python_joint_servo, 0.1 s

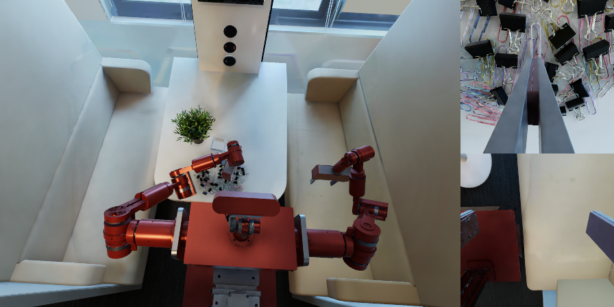R joints 141 -57 -100 -101 50 140 25, 331 -419 90, 4 0 -100, -2 -100 0, 94. L joints -131 -114 155 -70 -29 106 -147, 380 33 28, 0 -1 -100, 96 -28 0, 0. Camera -105 40 1201, 46 0 -89, 5 -100 2
right.servo_j([2.458, -0.998, -1.751, -1.771, 0.866, 2.446, 0.432])
right.gripper.move(0.094)
left.servo_j([-2.292, -1.986, 2.707, -1.217, -0.511, 1.848, -2.564])
left.gripper.move(0.000)

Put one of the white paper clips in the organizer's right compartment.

left.servo_j([-2.278, -1.986, 2.700, -1.230, -0.496, 1.860, -2.553])
